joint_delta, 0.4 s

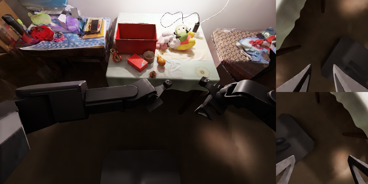R joints -7 50 28 -107 -47 17 68, 435 -259 169, 21 26 -94, 75 -66 -1, 99. L joints 44 -16 -86 95 47 21 -66, 457 -46 133, 16 -26 -95, -85 -52 0, 41. Torso joints 20. Base. Camera 219 26 653, 50 -1 -87, 0 -100 1

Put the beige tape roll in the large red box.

R500500500500500500500501 L496506493487500474527499 B500500500
